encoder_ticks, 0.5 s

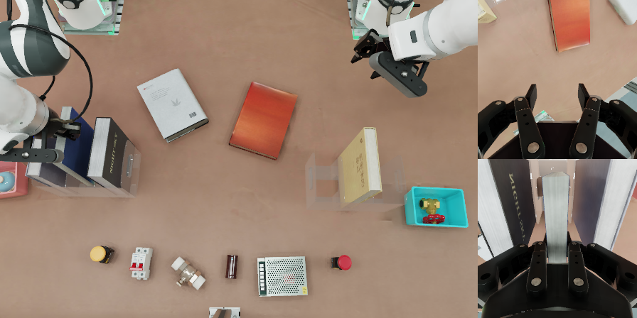R joints 27 12 -15 -109 4 112 10, 547 -402 226, -14 -3 -99, -1 -100 3, 25. L joints -6 -12 -7 -124 -23 101 21, 403 324 335, -25 -30 -92, -43 -82 39, 60. Camera 868 37 1045, -31 -1 -95, -2 100 0
2354,2188,1873,803,2091,3325,2165,25,1980,1913,1963,633,1791,3192,2288,60

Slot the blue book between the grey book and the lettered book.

2335,2237,1879,856,2130,3323,2128,0,1980,1913,1963,633,1791,3192,2288,60
